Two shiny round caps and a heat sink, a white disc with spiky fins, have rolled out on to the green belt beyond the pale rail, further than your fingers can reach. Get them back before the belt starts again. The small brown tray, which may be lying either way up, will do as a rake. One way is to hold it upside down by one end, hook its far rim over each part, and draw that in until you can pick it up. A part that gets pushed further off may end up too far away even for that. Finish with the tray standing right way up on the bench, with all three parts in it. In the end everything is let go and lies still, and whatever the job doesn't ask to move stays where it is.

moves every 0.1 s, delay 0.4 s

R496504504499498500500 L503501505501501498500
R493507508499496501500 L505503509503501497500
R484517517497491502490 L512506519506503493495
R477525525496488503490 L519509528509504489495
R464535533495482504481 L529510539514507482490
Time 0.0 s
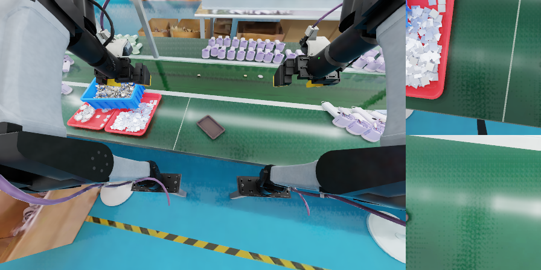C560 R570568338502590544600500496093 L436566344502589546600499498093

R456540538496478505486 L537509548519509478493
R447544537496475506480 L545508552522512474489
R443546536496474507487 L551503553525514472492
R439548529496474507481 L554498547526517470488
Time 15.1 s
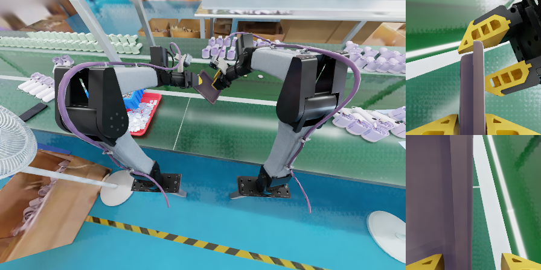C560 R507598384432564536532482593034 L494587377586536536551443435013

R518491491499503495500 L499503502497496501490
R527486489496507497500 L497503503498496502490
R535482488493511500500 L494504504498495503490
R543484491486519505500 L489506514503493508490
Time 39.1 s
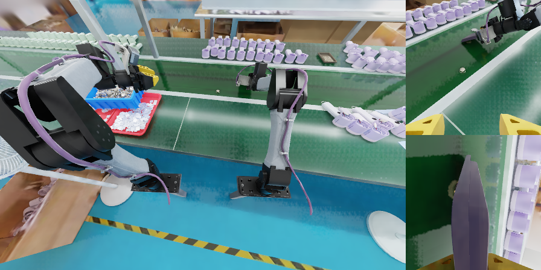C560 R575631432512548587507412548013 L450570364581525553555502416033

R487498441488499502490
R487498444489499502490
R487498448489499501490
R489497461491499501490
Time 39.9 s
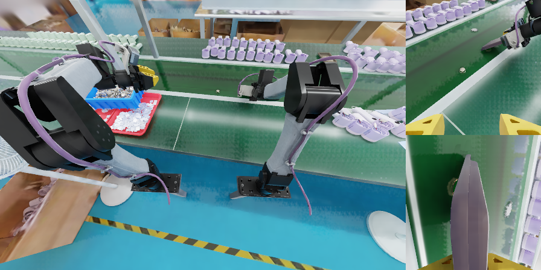C560 R572628402511558580508419558013 L450570364581525553555502416033

R505452511502501500490
R517451534507502500490
R528455549511503499490
R542473556511504499490
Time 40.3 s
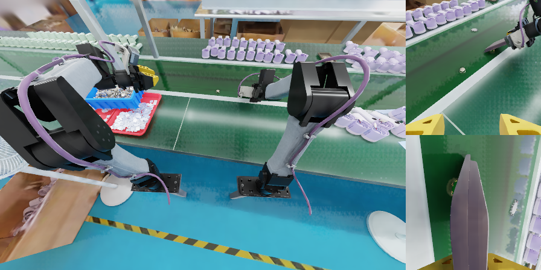C560 R571627399511562578508421561013 L450570364581525553555502416033

R548495555508504499490
R549501553508503499490
R547494554511502498490
R538488552513500498490
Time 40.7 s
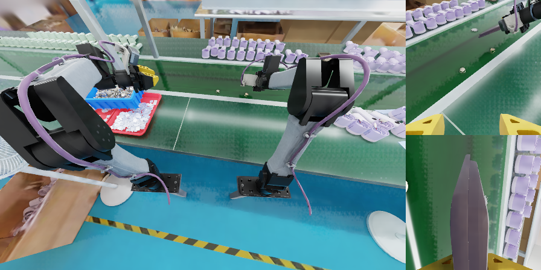C560 R579614414515552584509415552013 L450570364581525553555502416033

R530488548514499497490
R518492543512497498490
R508496540511497498490
R504497538510496498490
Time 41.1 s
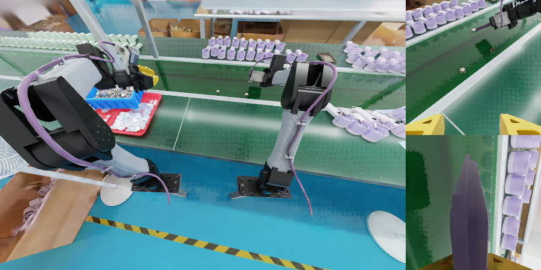C560 R597621432522547586511412545013 L450570364581525553555502416033

R503497536510497498490
R501493529509497499490
R499491521507497499490
R497487513505497500490
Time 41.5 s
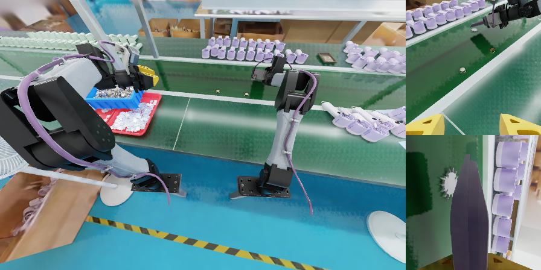C560 R602626443523541588510409539012 L450570364581525553555502416033

R496484508504497500490
R495485505503497500490
R495486504502497501490
R495486504502497501490
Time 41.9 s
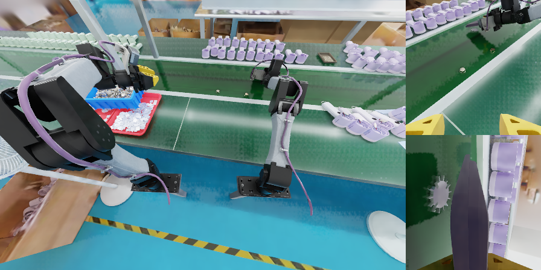C560 R604628450523535591508406534012 L450570364581525553555502416033

R495486504502497501490
R496488504501497500490
R497493502
R497498501
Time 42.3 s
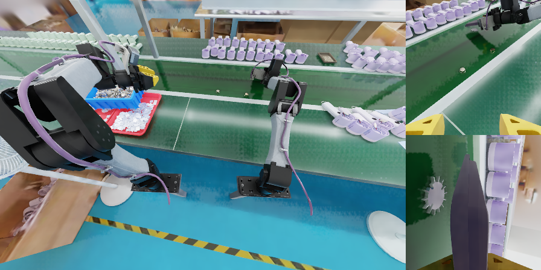C560 R603627450523534591508406533012 L450570364581525553555502416033

R498503499
R499503499
hold
hold
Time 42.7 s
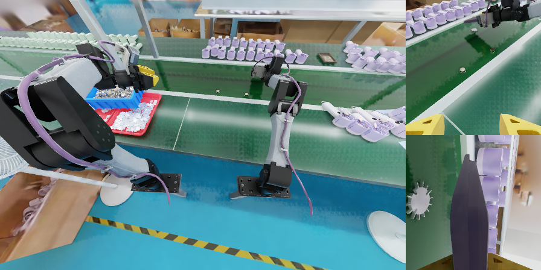C560 R603624451521532592508405531012 L450570364581525553555502416033

hold
hold
hold
R500503501
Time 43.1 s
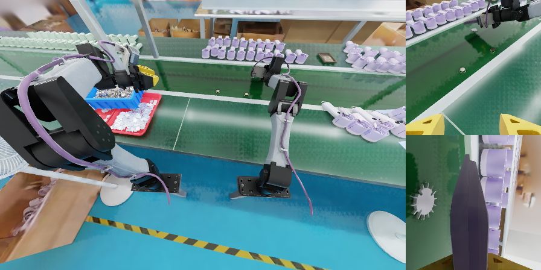C560 R602625451521534592507406533012 L450570364581525553555502416033

R500507502
R500515503
R501522504500500501490
R501526504499501501490
R501524503
R500518502
R502512501500501500490
R501507497500500500490
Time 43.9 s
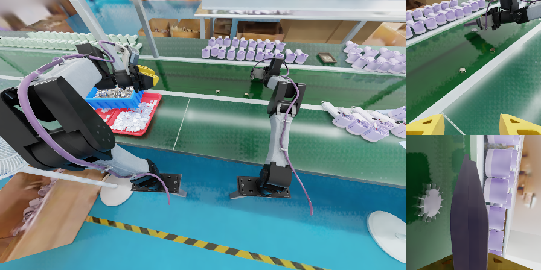C560 R603630452520535591508406534012 L450570364581525553555502416033

R500506492499500501490
R498505482497500501490
R495503474495499501490
R493500465491499502490
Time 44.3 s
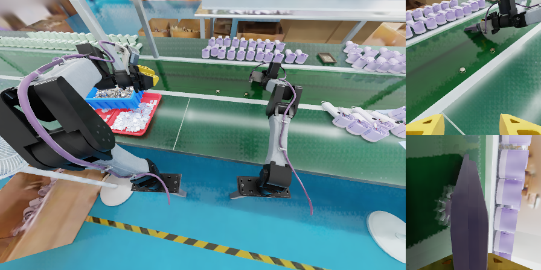C560 R603634452520536591508407535013 L450570364581525553555502416033

R493499462491499502490
R493498455490499502490
R493499450490499502490
R493498446489499502490
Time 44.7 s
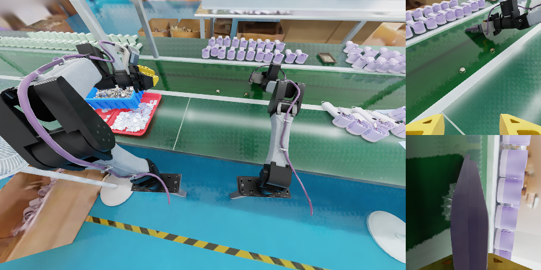C560 R601634445520538590508407537013 L450570364581525553555502416033

R493499444489500502490
R493499442489500503490
R493499440488500503490
R493499440488500503490
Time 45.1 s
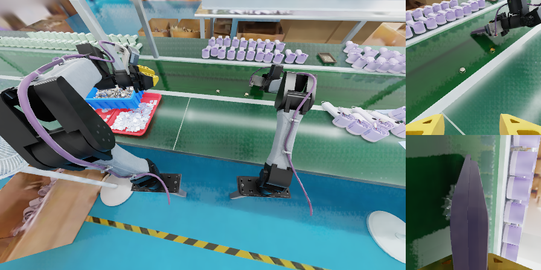C560 R597632431518545587509411544013 L450570364581525553555502416033

R493499439488501502490
R493500439488501502490
R492500440488501502490
R495500450489501502490
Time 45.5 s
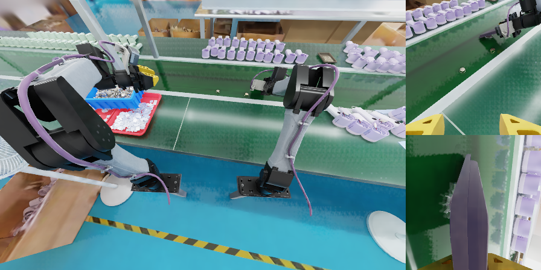C560 R595630415517552584510415551013 L450570364581525553555502416033

R497501459491501502490
R499494472494501502490
R500487480496501501490
R501470486
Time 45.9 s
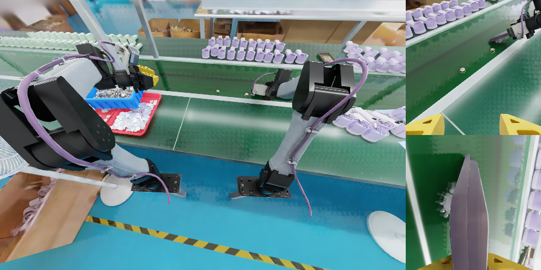C560 R592628402516558580511419557013 L450570364581525553555502416033

R502454489500501500490
R500440492502502505490
R498431494505503509490
R489446489504508525490
